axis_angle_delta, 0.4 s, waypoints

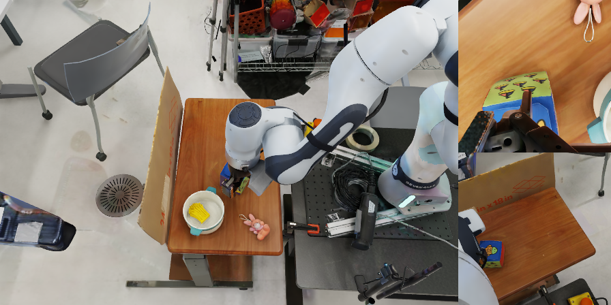R 516 83 116, 1 0 -100, 54 84 1, 74. Camera 501 565 1081, 5 -52 -85, -100 -9 -1

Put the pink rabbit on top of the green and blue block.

position: -6.3 8.6 -2.9; rotation: 0.01 0.07 -1.00 11.2; gripper: 7.0
